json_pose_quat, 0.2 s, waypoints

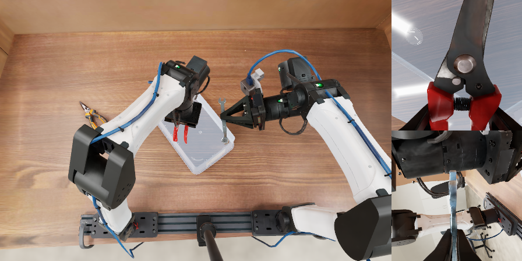R 261 -49 272, -8 97 -25, -11 -25 -96, 5. L 307 63 116, -4 2 -100, -25 -97 -1, 48. Camera 62 30 788, 31 -1 -95, -2 -100 0
{"right": {"position": [0.261, -0.049, 0.272], "rotation": [0.611, -0.789, 0.020, 0.063], "gripper": 0.005}, "left": {"position": [0.307, 0.063, 0.116], "rotation": [0.009, -0.992, 0.125, 0.019], "gripper": 0.048}}

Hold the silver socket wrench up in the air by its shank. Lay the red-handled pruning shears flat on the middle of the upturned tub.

{"right": {"rotation": [0.606, -0.793, 0.017, 0.064], "gripper": 0.000}, "left": {"position": [0.310, 0.059, 0.114], "rotation": [0.001, -0.991, 0.133, 0.011], "gripper": 0.072}}
